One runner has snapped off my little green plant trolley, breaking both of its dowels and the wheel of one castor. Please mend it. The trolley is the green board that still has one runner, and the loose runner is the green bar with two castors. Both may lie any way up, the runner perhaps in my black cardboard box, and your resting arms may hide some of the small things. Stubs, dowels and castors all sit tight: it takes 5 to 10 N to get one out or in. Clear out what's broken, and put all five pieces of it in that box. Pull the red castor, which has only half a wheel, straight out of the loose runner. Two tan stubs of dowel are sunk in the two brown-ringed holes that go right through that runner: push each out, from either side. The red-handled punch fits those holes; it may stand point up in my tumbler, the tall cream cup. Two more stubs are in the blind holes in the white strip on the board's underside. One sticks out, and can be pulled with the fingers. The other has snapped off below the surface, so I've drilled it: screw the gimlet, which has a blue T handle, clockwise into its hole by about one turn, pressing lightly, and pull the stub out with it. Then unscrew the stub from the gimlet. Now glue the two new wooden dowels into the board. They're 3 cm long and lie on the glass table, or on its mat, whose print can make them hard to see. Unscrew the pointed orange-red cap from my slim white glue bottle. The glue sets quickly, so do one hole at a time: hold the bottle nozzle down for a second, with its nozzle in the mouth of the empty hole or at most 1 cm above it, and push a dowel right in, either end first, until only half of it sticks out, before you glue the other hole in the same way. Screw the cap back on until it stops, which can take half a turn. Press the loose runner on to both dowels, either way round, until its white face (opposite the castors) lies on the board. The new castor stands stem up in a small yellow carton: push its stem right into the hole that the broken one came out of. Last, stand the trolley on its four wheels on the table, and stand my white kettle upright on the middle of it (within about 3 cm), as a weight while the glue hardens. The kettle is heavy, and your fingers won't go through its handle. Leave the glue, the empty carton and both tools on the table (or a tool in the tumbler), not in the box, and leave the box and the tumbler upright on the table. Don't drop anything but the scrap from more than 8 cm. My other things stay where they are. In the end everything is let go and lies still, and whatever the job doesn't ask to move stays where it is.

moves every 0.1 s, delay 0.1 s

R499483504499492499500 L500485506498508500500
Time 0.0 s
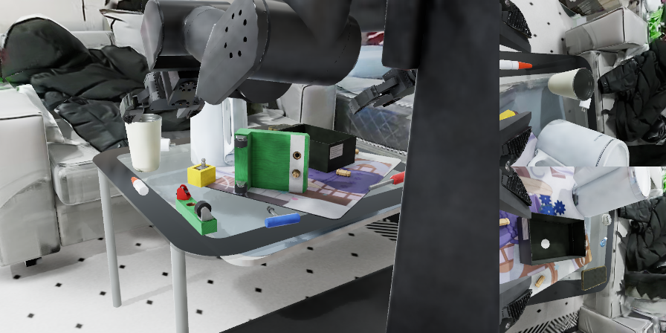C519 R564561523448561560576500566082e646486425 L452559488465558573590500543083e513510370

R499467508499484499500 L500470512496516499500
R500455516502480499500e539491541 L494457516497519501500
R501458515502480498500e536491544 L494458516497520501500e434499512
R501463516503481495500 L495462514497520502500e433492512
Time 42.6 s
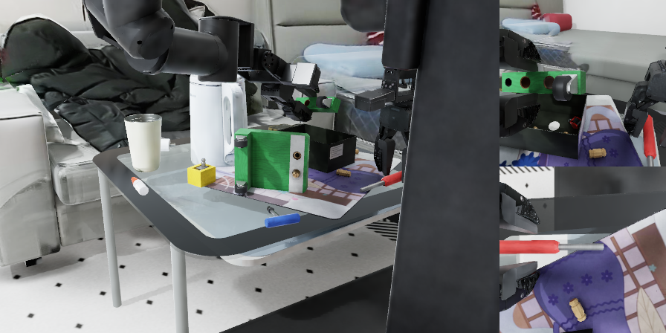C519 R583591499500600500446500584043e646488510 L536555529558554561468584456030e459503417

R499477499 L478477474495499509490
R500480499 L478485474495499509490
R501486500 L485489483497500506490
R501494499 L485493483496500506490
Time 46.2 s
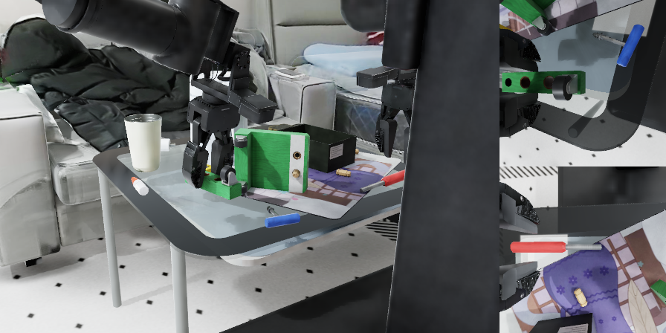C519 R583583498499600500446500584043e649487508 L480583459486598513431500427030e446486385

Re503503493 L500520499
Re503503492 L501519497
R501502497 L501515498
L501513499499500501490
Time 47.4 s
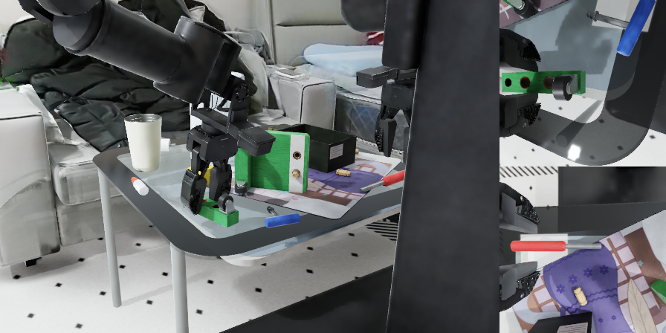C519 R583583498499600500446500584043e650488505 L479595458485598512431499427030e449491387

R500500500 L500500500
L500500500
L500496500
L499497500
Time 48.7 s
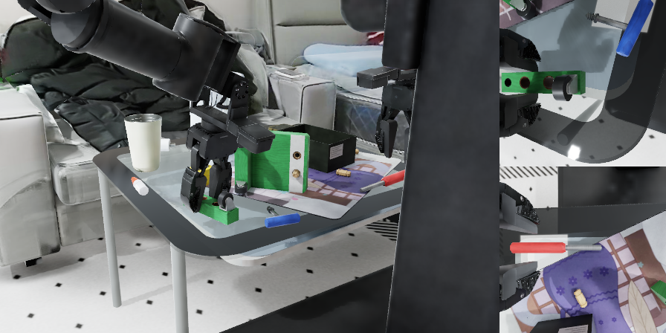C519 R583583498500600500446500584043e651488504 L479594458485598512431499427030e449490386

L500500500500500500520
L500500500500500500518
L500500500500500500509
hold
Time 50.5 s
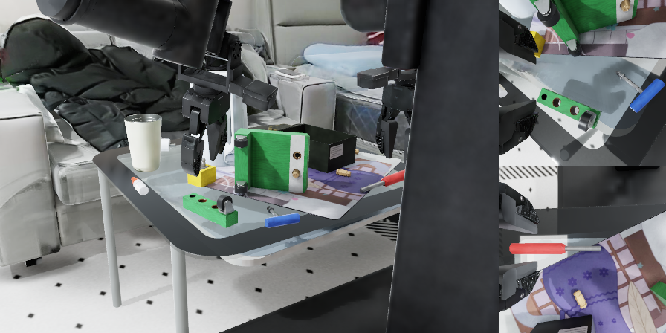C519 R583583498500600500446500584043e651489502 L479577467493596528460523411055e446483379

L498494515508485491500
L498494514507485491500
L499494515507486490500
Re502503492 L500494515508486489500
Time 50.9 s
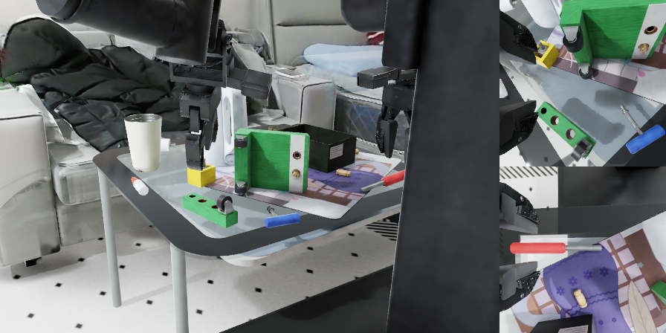C519 R583583498500600500446500584043e652489501 L478574474499592539486538409055e447482378

Re502503491 L499495514507486489500
R501501498 L499496512507486489500
L501496511507486489500e507504492
L502497508506486488500e507504492
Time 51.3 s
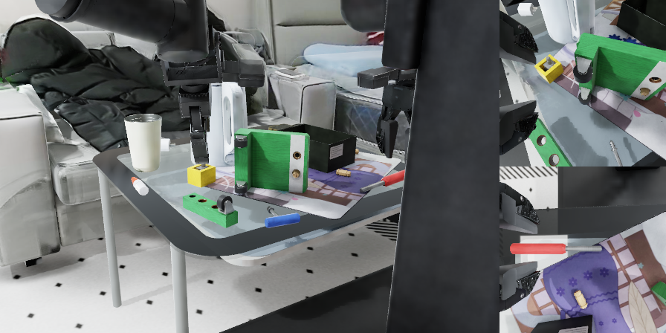C519 R583583498500600500446500584043e652490500 L478572479504588548508548413055e448482376

L504498508506486487500
L504499507506486488500
L506500505506487487500
Re502503492 L507501503505487486500
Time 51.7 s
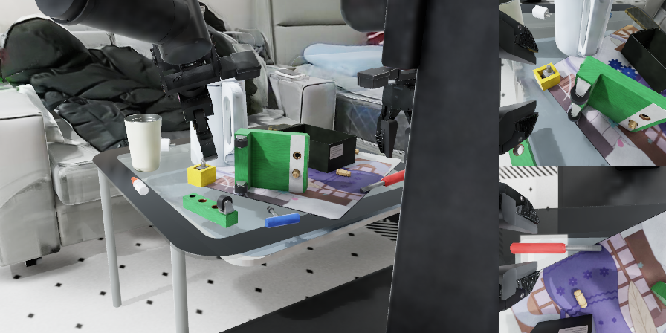C519 R583583498499600500446500584043e652490500 L479571482508581557533552421055e450483373

Re502503491 L506503501505487486500
L507503500505488486500
L508505497504488486500
L508505497504488486500
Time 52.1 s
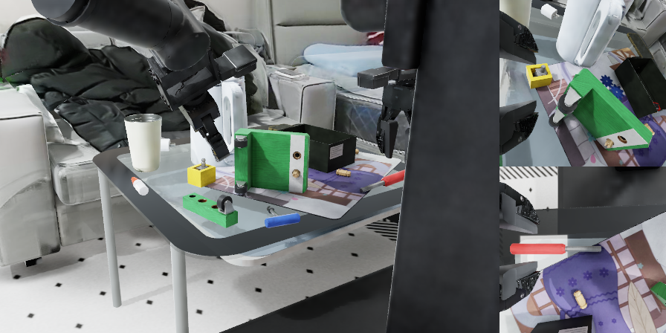C519 R583583498500600500446500584043e653490498 L482571483513574566557549434055e452483369

L510506496504489485500
L510506495504489484500
L509507495504489484500
Re502503492 L509507494504489484500
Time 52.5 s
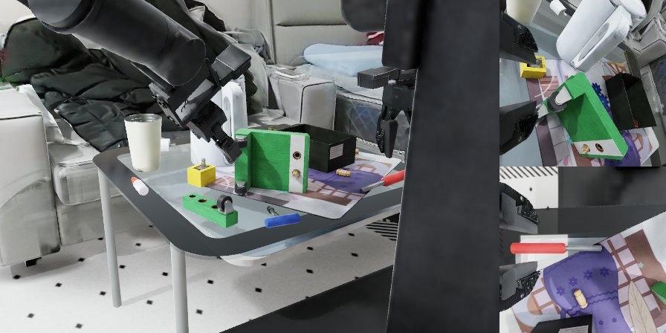C519 R583583498500600500446500584043e653490497 L486572482518566573575538447055e456484366

Re502503491 L509507494503490484500
L510507494503490484500
L505505497502493490500
L505505496501495491500
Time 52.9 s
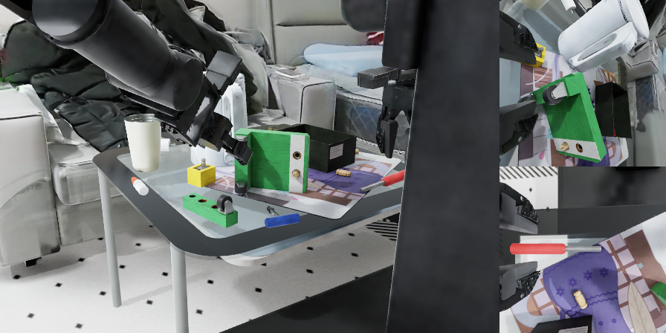C519 R583583498500600500446500584043e654491496 L490574481521557579588523459055e460486363

L505503498502495490500
L506505496502494489500
L506505496502494489500
L507505496501495489500
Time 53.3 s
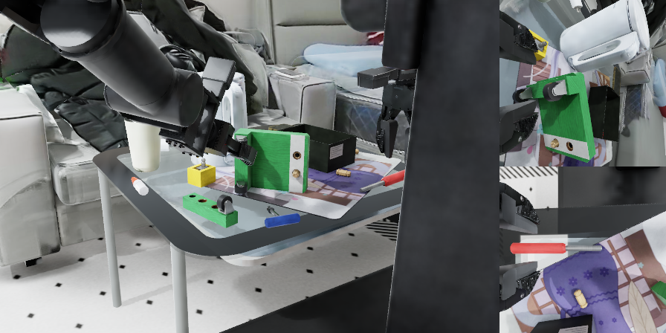C519 R583583498500600500446500584043e654491495 L492575480523551583593512466055e464488361

Re501502493 L507505496501495489500
Re501503493 L504504498501496493500
L502503498500498497500
L502501499
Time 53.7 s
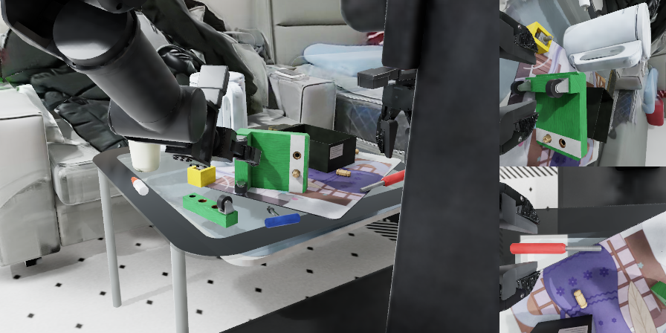C519 R583583498500600500446500584043e654491494 L494576479524547585596501472055e467490360

hold
hold
hold
hold
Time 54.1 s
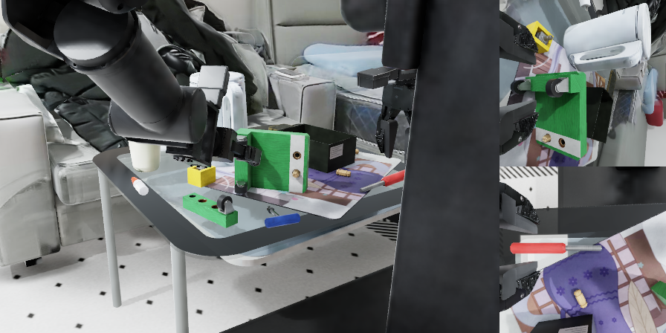C519 R583583498500600500446500584043e654491494 L494576479524547585596501472055e468491360

hold
hold
L504506509
L507511516
L507509518
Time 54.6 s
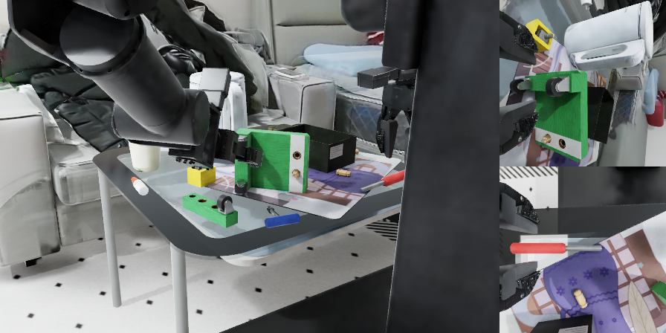C519 R583583498500600500446500584043e654491494 L495578481524547585596500472055e469492361

L504507515
L504506512
L504506510
L503505508
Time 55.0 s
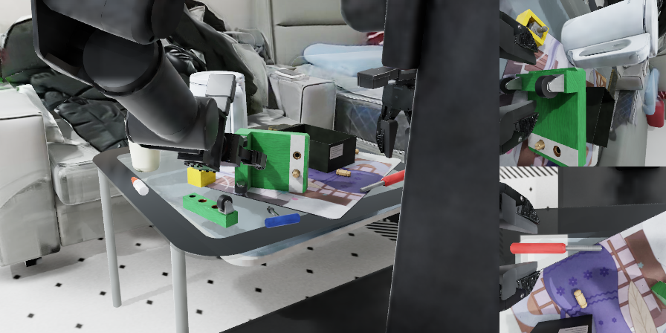C519 R583583498500600500446500584043e654491494 L497581487524547585596500472055e472498365

L502504507
L502503506
L502503506
L502504507
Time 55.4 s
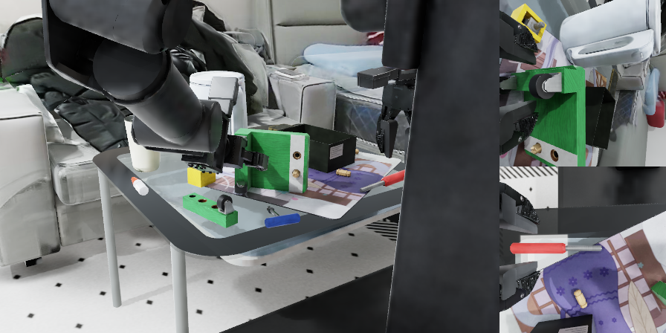C519 R583583498500600500446500584043e654491494 L498582489524547585596500472055e473500367

L501503506
L501501503
hold
L500501500499500500460
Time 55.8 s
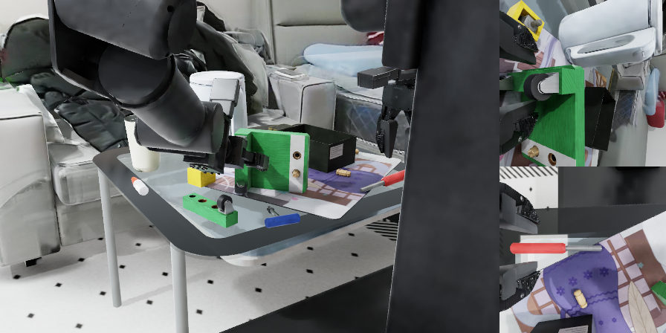C519 R583583498500600500446500584043e654491494 L498583491524547585596500472055e474501368

L500501500499500500460
L500499501500500500460
L500499500500500500470
L500499500500500500470
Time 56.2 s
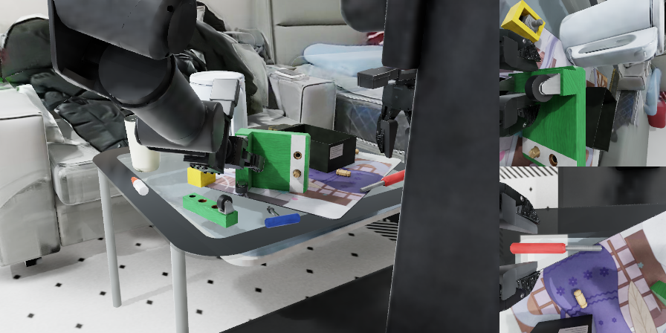C519 R583583498500600500446500584043e654491494 L498583491524547585596500472030e474501368

L500499500500500500470
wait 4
L497480498499500499490
L494461496498500498490
L479456488494498495490
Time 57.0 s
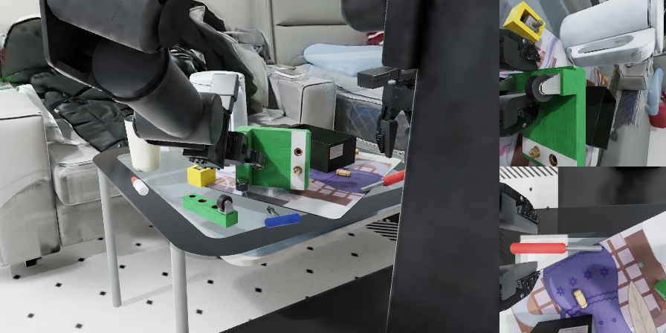C519 R583583498500600500446500584043e654491494 L498576489525549583596498472030e469495365

L467464477488496491490
L465475475487496492490
L470479480488497493490
L478485484490497494490
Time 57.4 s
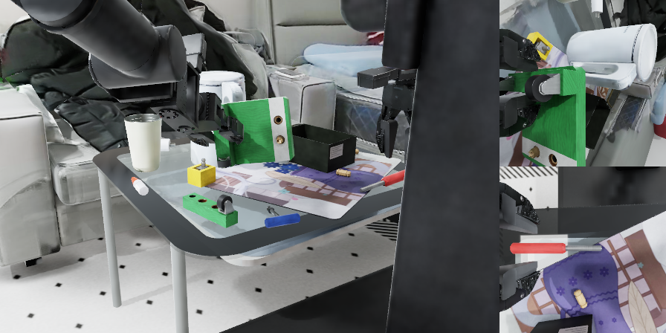C519 R583583498500600500446500584043e654491494 L486565480528560575596480480030e457479361

L481487487489496494490e481470502
L484488485486495492490e481470506
L486488488485494492490
L489490491485493492490
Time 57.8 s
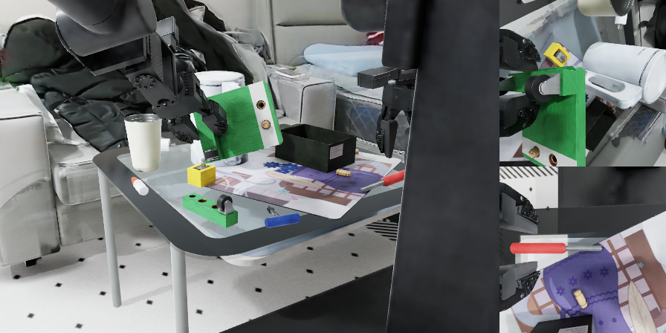C519 R583583498500600500446500584043e654491494 L480562474530569566594468491030e449469363

L494493493485493492490
L495494495485493493490
L497494499485493493490
L499496500485492493490
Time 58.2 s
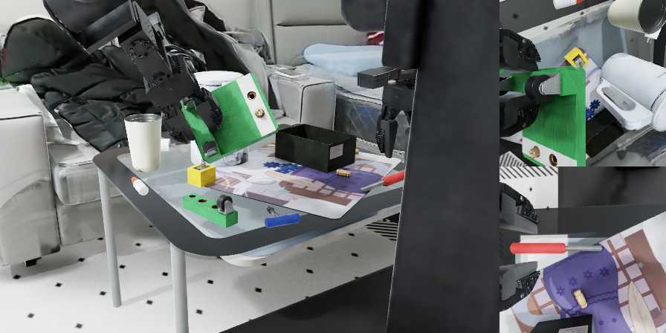C519 R583583498500600500446500584043e654491494 L479560469532579552590457510030e445465367

L501496503486491493490
L502496503485491493490
L503496503485491494490
L504496503486491494490
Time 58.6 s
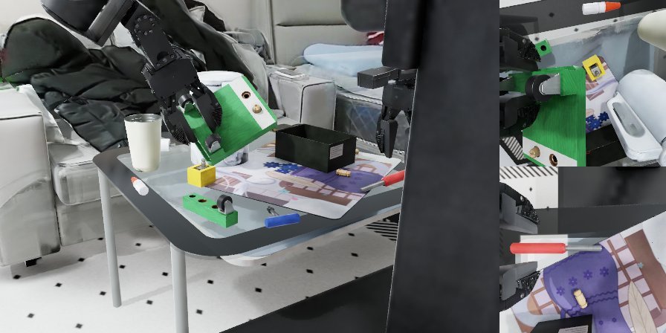C519 R583583498500600500446500584043e654491494 L479560467534587536583454532030e445474372

L506498502485491494490
L507500501484491495490
L510501503485491495490
L511502504485491496490
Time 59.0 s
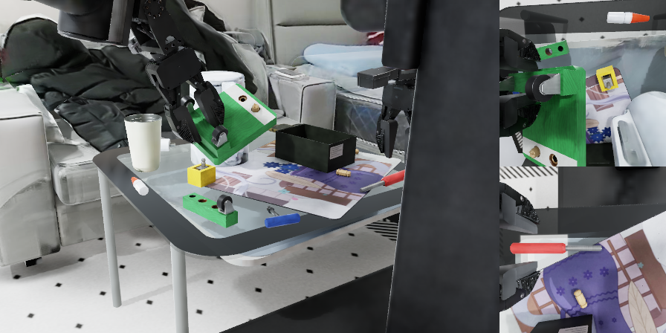C519 R583583498500600500446500584043e654491494 L481560466537591520574459553030e445481379

L514505505484491497490
L518506506484490497490
L523510509484490497490
L526513511484491497490
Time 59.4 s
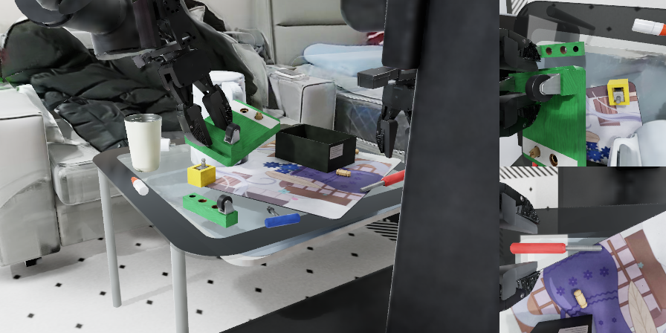C519 R583583498500600500446500584043e654491494 L487563467538592503564472572030e448489387

L530516514487492498490e508518530
L531517516489493499490e507514531
L528517515490495500490
L529518515490495499490
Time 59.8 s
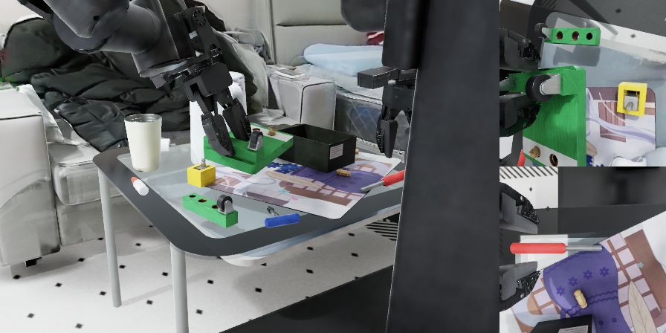C519 R583583498500600500446500584043e654491494 L497570472540591489554486583030e452497398

L529520515491495500490
L527519514492496500490e509507531
L519512511494497500490e499498526
L508513508497499501490
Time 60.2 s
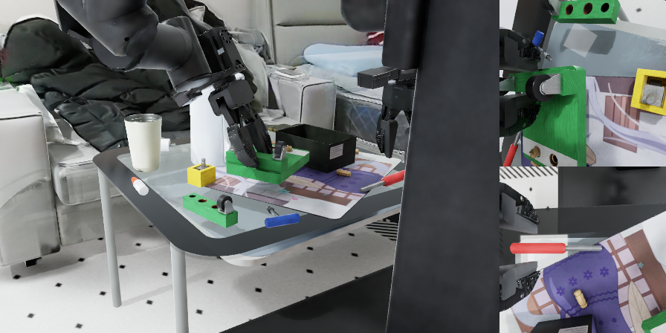C519 R583583498500600500446500584043e654491494 L508578477542589480548497588030e457503409

L506516506499499500490
L507516503
L506512503499500500490e497495513
L505510503e494493515
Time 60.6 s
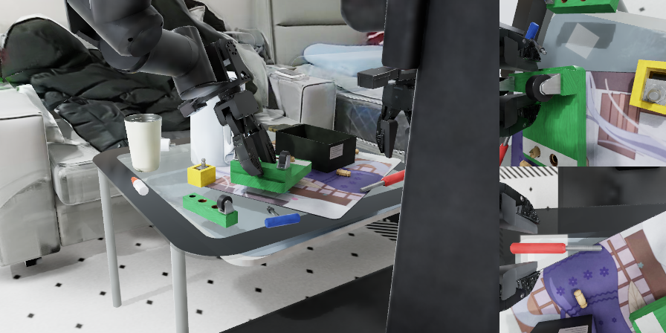C519 R583583498500600500446500584043e654491494 L510584478542588478546500589030e458503414

L500506503
L499506502
L501506503
L501507503e496495509
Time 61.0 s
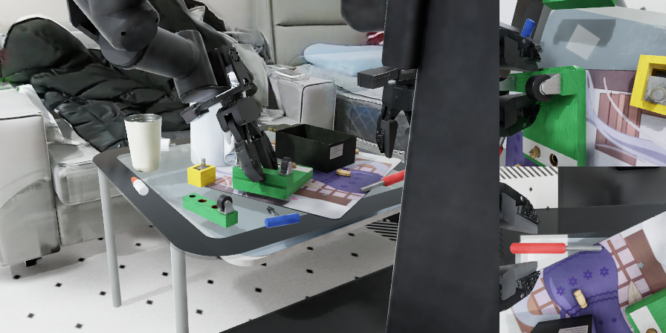C519 R583583498500600500446500584043e654491494 L511587478541588477546501589030e456502417

L501507503e495494509
L498505502
L498503501
hold
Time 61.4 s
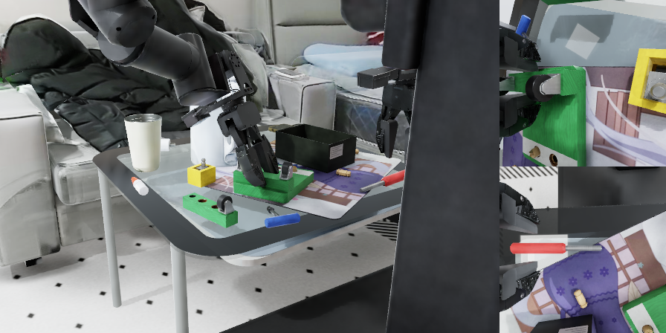C519 R583583498500600500446500584043e654491494 L511589479542588478547500588030e456500419

hold
hold
hold
L500501501499499500520
L500500501499499500520
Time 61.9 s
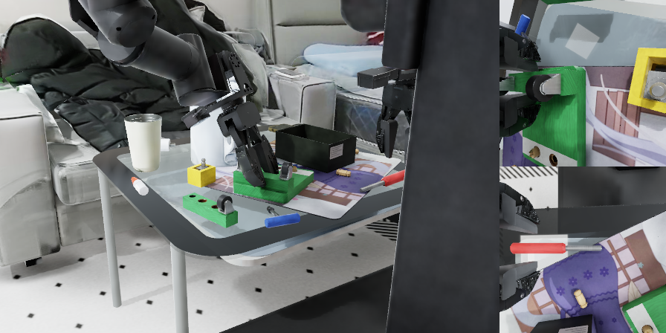C519 R583583498500600500446500584043e654491494 L511589479542588478547500588030e456500419

L500500500500500500518
L500499500500500500508
hold
hold
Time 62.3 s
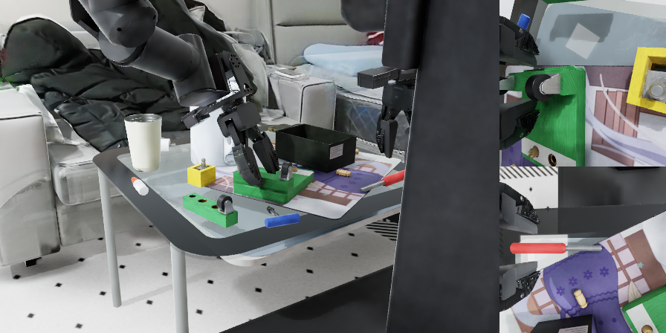C519 R583583498500600500446500584043e654491494 L511589479542588478546501589048e456500419

hold
hold
R486495496501497503460 L496488502
R472491492502493506460 L491476505
R465488487502491508465 L488470509
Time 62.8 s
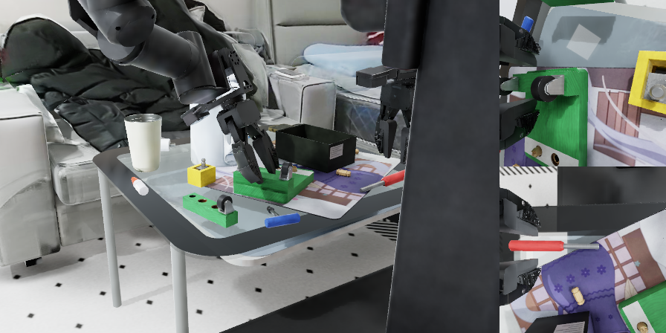C519 R580582498497600502444497583025e653492493 L511586479542588477546501589048e455500419

R479492491502494505485 L491481506
R479492491502494505500 L498483507503504501487
R471490490503492506500 L501480508505508502487e490488508
R465487487503491507500 L503475511507510502490e488485511
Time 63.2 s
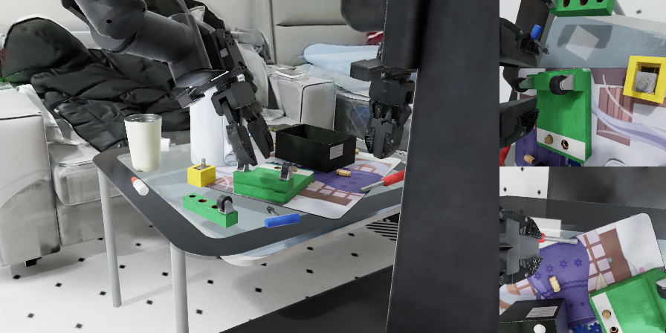C519 R569578494488599505436489576000e651495493 L508577482540589478549500587043e452497419

R478492491502495505500 L500484506505506501500
R479493492502494505500 L503488506505507502500
R471490491504492506500 L506487507506509503500
R466488489505491507500e490512491 L510483510507512502500
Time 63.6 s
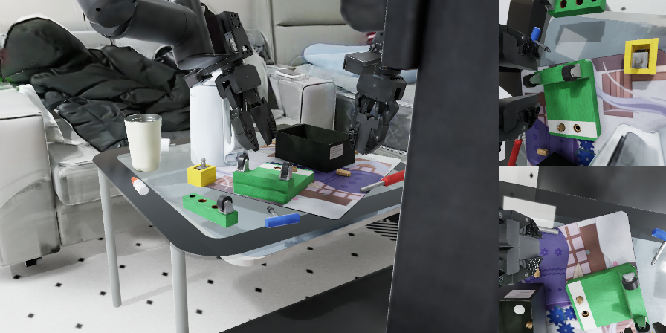C519 R559574491480598508431480569000e648499491 L509570485535592481558495581037e449493423

R467491489505490508500e493509491 L511483511508514503500e495486520
R468493490506489509500 L511483512509515504500e494482524
R478495494505492506500 L508487510507511503500
R479497495506491506500 L509493510506512503500
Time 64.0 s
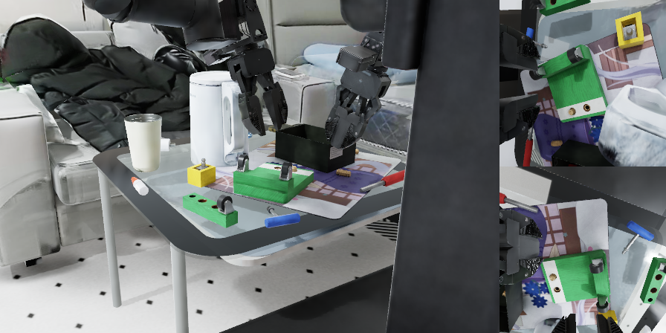C519 R545570487467594511425467557000e645502489 L513564489528595485572489568037e448488430

R474497498509489509500 L512495512507516504500
R476500499510488510500 L514498515508518505500e506486531
R481504502511488509500 L513504515508518506500e506484532
R487508506511488508500 L510512514508519507500
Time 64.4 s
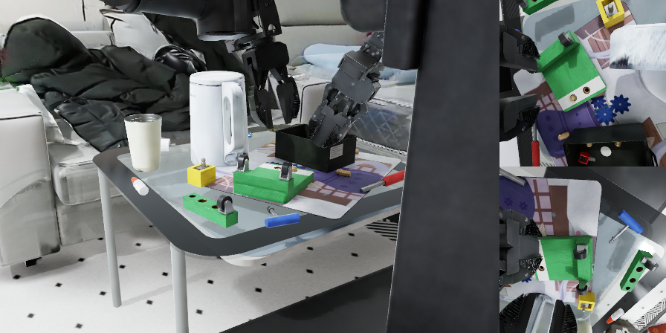C519 R535569486452586517423450540000e644503490 L518562494520597489586488550037e450486438

R489510508512488508500 L513518513507519506500
R490512510513489507500 L513523513506518507500
R489515509513489507500 L513525514506518507500e523496530
R488519509509493505500 L510520510504514505500e518494524
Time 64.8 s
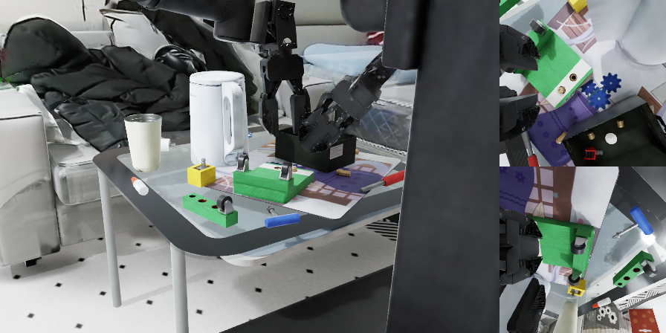C519 R529572489438576522426435517000e645501493 L522570500508600496597493525037e456484449

R490522508505496502500 L504513506502509504500
R488517506503497502500 L503509504501506503500
R493511505503499501500 L503505502501504501500
R494509504e495506495 L503504502501503501500
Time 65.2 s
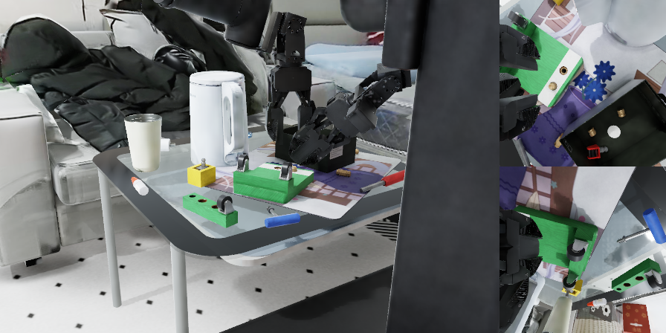C519 R524579491434571523428431508000e642503493 L524575503503600498599497513037e461483456

R494509502 L501505502501503501500
R495509503 L503505502501504501500
R496508503 L502504502500503501500
R495506504 L503504502500502501500
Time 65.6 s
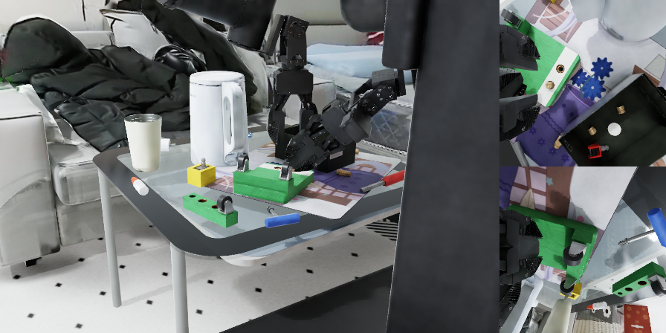C519 R522583491434571524428431508000e640505491 L525576504502600499600499508037e463483457

R496505504 L502504502501502501500
R495505504 L502504501501503501500
R496504503 L502503500
R498502503 L502502500
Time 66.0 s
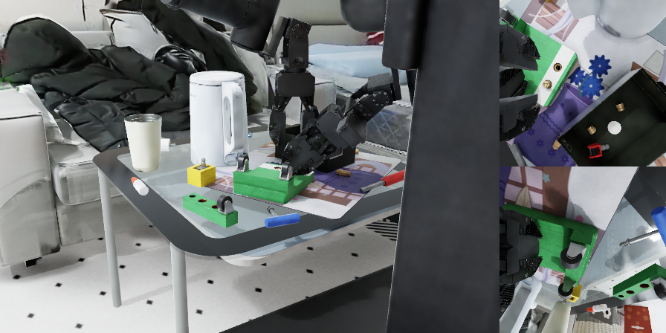C519 R521585492434571524428431508000e638506491 L526577504500600500600500506037e464483458

R499501502 L501501500
hold
R499499501
R499499501
R499499501
R499499501
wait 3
R501501500 L501510500
R502501500 L501518499500501500500
